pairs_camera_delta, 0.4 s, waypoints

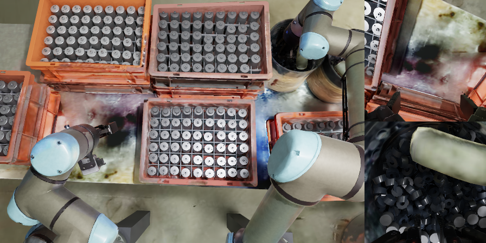R 380 -273 995, -10 24 97, 9 97 -23, 23. L -266 30 768, -9 -11 99, -95 30 -5, 88. Camera 1013, -2 -22 -97

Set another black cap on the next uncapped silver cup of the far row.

R: position x=-10 y=+12 z=+5 rotation rx=-0.1 ry=+0.0 rz=-0.1 grip=-1 | L: position x=+0 y=+0 z=+0 grip=-1
